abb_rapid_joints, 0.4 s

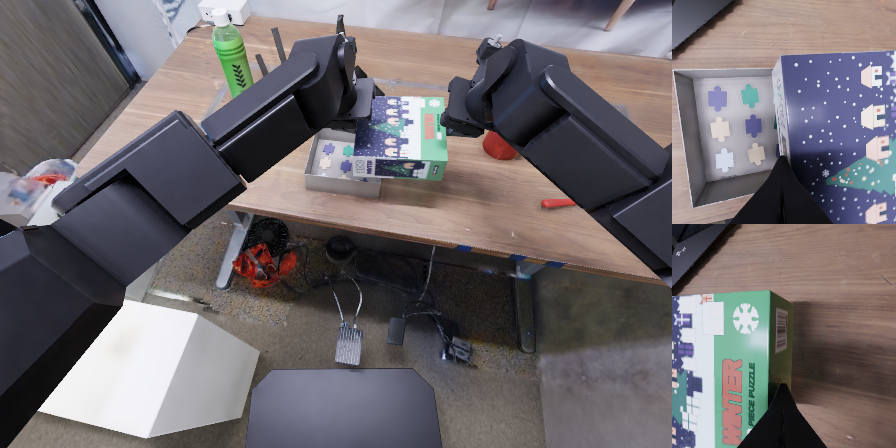R joints -44 31 48 -97 -56 -54 74, 629 -179 141, 40 18 -90, -10 -96 -24, 0. L joints 51 -9 -56 80 54 41 -74, 648 -12 130, 29 -31 -90, -23 -94 25, 0. Torso joints 16. Base. Camera 219 24 516, 50 0 -87, -1 -100 0
T_ROB_R: MoveAbsJ [-44.3,30.6,48.4,-96.6,-55.7,-53.6,74.0], vmax, fine, tool0;
T_ROB_R: g_MoveTo 0.0;
T_ROB_L: MoveAbsJ [51.1,-9.0,-56.4,79.5,53.7,41.1,-74.4], vmax, fine, tool0;
T_ROB_L: g_MoveTo 0.0;
Set_torso [16.3];
Set_base [0.0,0.0,0.0];

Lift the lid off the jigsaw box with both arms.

T_ROB_R: MoveAbsJ [-35.4,42.4,39.6,-100.4,-62.8,-43.9,69.8], vmax, fine, tool0;
T_ROB_L: MoveAbsJ [50.8,1.5,-61.0,76.7,49.8,48.0,-71.9], vmax, fine, tool0;
